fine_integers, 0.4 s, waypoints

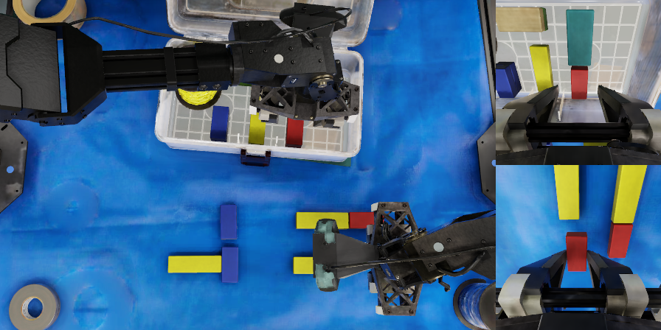R -146 -193 41, 0 0 -100, 100 -1 0, 25. L 73 -69 70, 0 2 -100, -8 -100 -2, 50. Camera -159 6 787, 21 0 -98, 0 -100 0
-14565,-19327,4116,22338,22079,-58,2549,7281,-6949,7033,-31218,1324,9,5037

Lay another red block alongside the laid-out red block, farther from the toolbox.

-15192,-18475,2455,22350,22047,-47,1407,7255,-6697,3692,-31260,1282,14,5118
